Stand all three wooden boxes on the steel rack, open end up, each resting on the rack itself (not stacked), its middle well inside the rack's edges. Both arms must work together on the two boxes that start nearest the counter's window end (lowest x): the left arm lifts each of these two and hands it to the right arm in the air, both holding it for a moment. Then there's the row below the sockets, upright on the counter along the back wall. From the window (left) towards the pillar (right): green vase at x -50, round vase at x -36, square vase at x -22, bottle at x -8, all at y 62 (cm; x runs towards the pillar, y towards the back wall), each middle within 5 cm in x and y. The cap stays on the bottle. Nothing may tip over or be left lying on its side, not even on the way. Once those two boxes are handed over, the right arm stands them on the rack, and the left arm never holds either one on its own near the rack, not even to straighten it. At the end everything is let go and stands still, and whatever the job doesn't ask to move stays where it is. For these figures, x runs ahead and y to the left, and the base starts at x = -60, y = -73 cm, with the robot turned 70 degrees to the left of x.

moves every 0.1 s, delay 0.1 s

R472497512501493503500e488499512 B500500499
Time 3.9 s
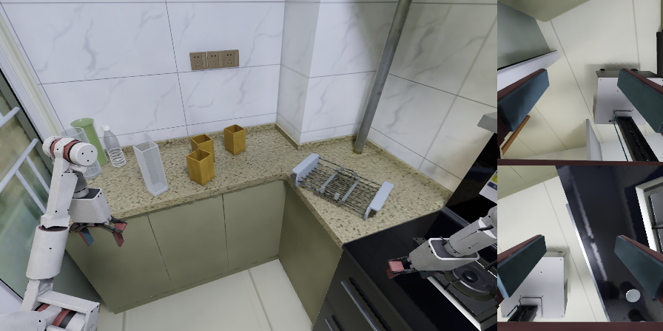C536 R603652335499596526600501502078e621646277 L402648354498600499600502499078e398635302 E500536

R407487533505478509500e459495536 L498499499
R362475539507467511500e440489552 L498499499
R384474525506472508500e448486543
R450486508503489503500e477493518
R489496502
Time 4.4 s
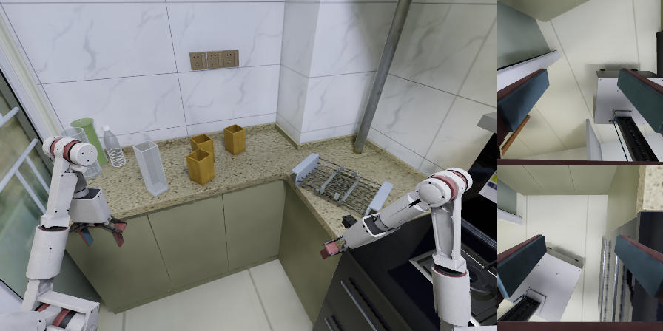C536 R558644347476593529591511540078e608643290 L401648353498600499600502500078e398634303 E500536

R498499501
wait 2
R498500500
hold
L505498509501502500500e500497504
L520491533504509499500e499486516
L538482558508516499500e499472528
L551474571510520499500e499460537
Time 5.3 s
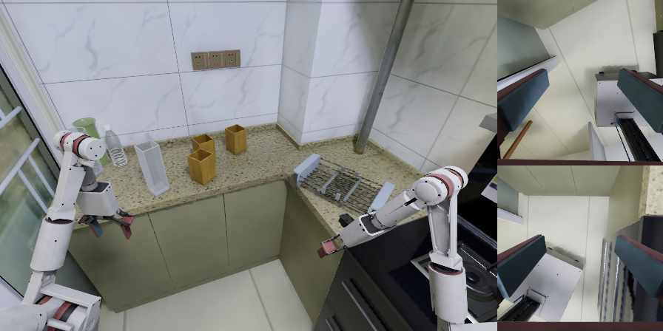C535 R557640346477593529592511539078e605639288 L412639370501600507599501483078e396621309 E500536

L559469574510521500500e500451540
L557468567509519500500e500447537
L549471555508516500500e500450531
L536477541506511501500e500459522
L519486523504506501500e500475513
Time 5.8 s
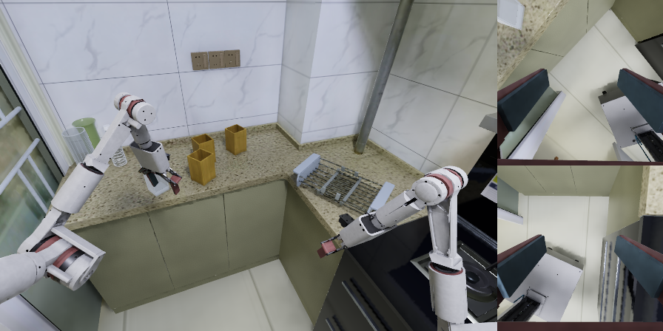C535 R557640346477593529592511539078e605639288 L438626398506598520590504456078e396602323 E500536

L506495509e499491504
L501499502
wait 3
B504503498
B508505496
B513507496
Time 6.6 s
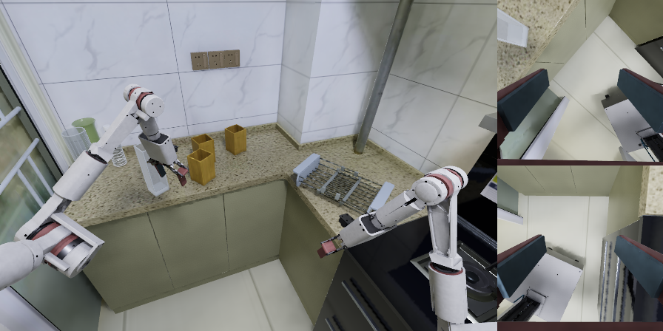C535 R557640346477593529592511539078e605639289 L440624401506597522589505455078e396597327 E500536

B516509495
B517510494
B517511494
B517511494
B517511493
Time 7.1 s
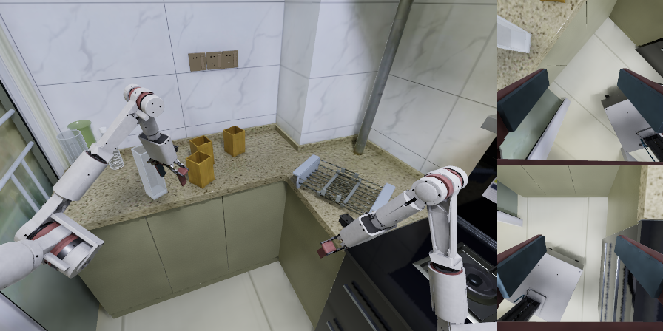C536 R556643349476593529591511541078e605642293 L437627402505597523590505456078e396600326 E500536

B517510493
B517510494
B516510494
B516510494
B516511494
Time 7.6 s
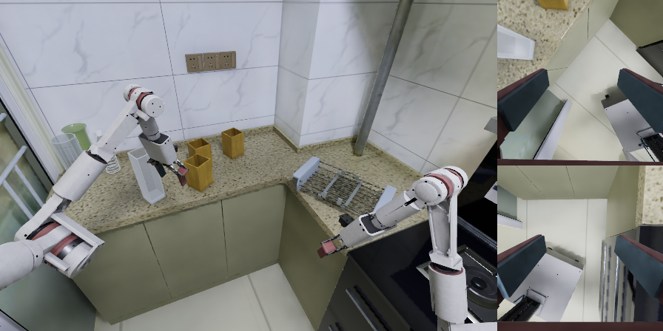C535 R554642350477593529592511539078e603641292 L437626405505597522589505455078e394599330 E500536

B517511494
B517511493
B517511493
B517510494
B517510494
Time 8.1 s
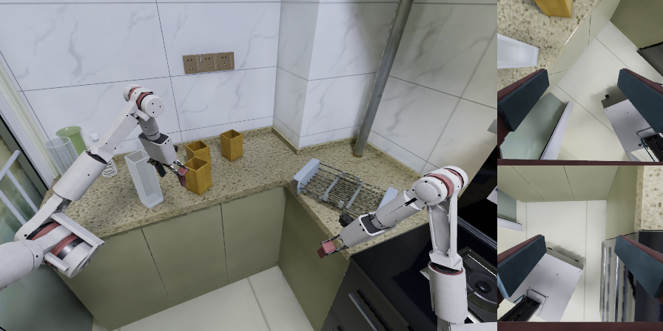C535 R554641349477593529592511538078e602640292 L437625405506597522589505454078e393598330 E500536

B517510494
B517510494
B517511494
B517511493
B517511493
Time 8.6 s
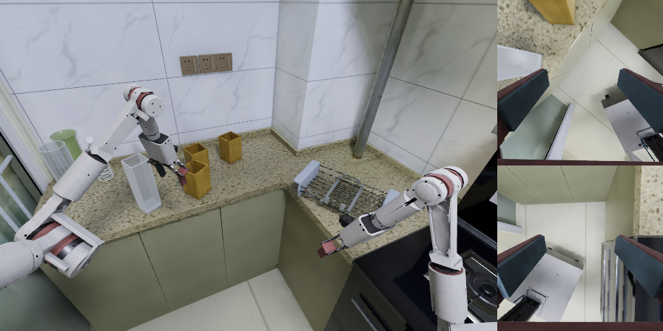C535 R554642353477593529592511538078e603642296 L438626409506597522589505454078e394600334 E500536

B517511494
B517510494
B517510494
B516510494
B516510494
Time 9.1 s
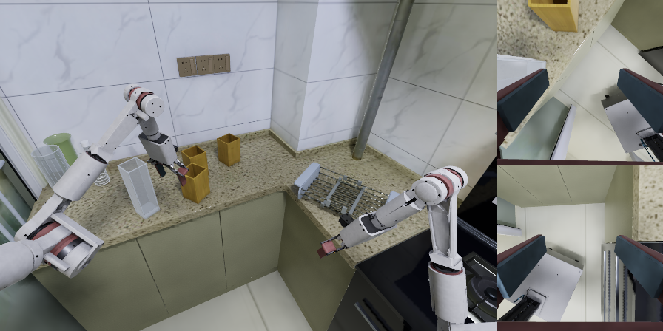C536 R554641348477593529591511539078e603641291 L437625403505597522589505455078e394599328 E500536

B516511494
B517511493
B517511493
B517511494
B517510494
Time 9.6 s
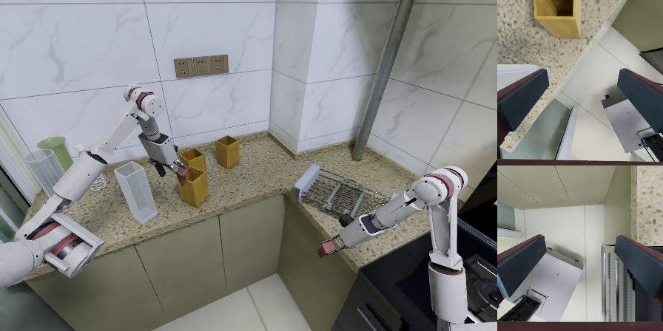C535 R557642352477593529591511539078e606641295 L440626406505597522589505455078e397599331 E500536

B517510494
B517510494
B517510493
B517511493
B517511494
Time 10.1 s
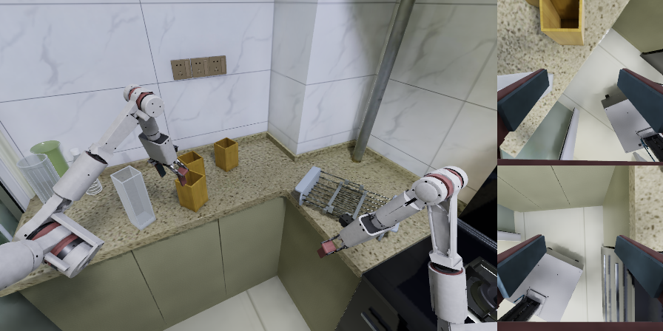C536 R556645347477593529592511539078e604644290 L439629402505597522589505455078e395602327 E500536

B516511493
B516511494
B516510494
B517510494
B517510494
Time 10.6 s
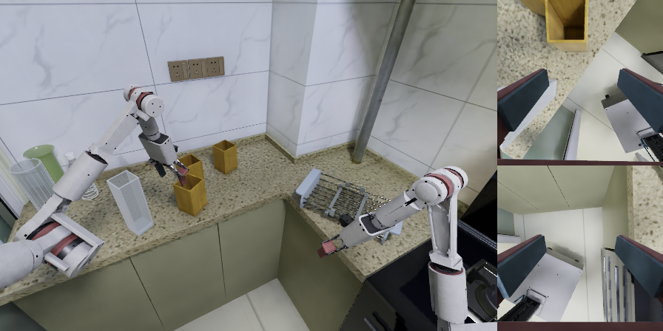C535 R555639352477593529592511538078e604638295 L439623408506597522589505454078e395596333 E500536

B517511493
B517511493
B517511494
B517511494
B517510494
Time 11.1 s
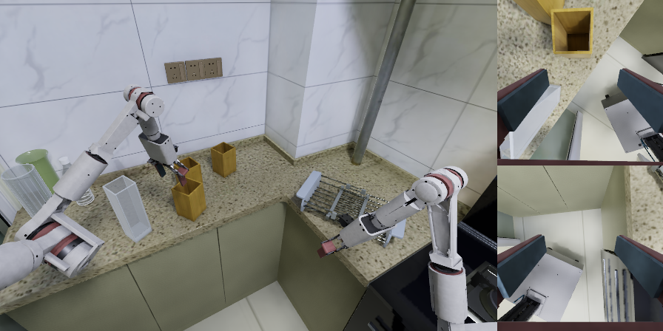C535 R560638350477593529592511539078e608637292 L443622405506597522589505454078e399595330 E500536

B516510494
B516510493
B516511493
B517511494
B517511494
